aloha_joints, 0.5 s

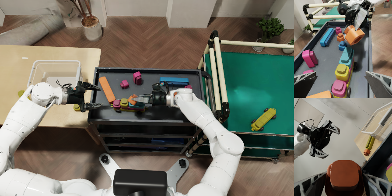R joints -26 -56 10 -66 101 36 54, 468 57 266, -6 100 -2, 55 1 -83, 42. L joints -34 -17 48 -90 -70 -4 -57, 458 220 302, 27 -82 -51, -96 -25 -10, 67. Camera 8 -3 1199, 45 0 -89, 4 -100 3
[-0.594, -0.290, 0.831, -1.564, -1.218, -0.075, -0.998, 0.89, -0.462, -0.977, 0.170, -1.158, 1.757, 0.626, 0.938, 0.56]

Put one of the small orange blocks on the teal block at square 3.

[-0.558, -0.452, 0.829, -1.345, -1.226, -0.073, -1.192, 0.91, -0.358, -1.039, 0.124, -1.076, 1.447, 0.512, 1.020, 0.00]
